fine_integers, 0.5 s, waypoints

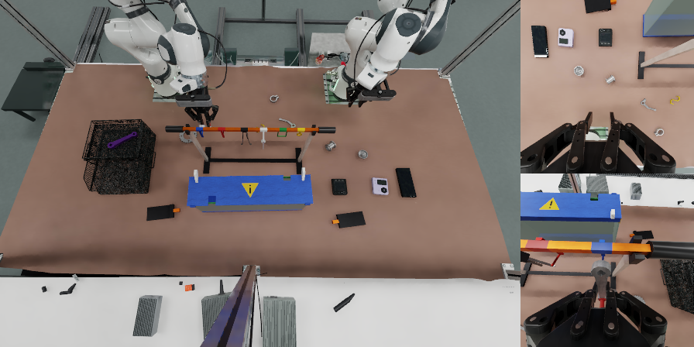R 397 -207 264, 43 1 -90, 2 -100 0, 20. L 291 437 279, 1 1 -100, -1 -100 -1, 40. Camera 868 27 1050, -31 0 -95, -1 100 0
39712,-20744,26404,-30621,-381,-6855,1991,29133,43682,27922,-31362,94,-112,3962

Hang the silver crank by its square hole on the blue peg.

40494,-20807,25986,-30620,-358,-6822,0,29153,43674,27930,-31365,97,-109,4034
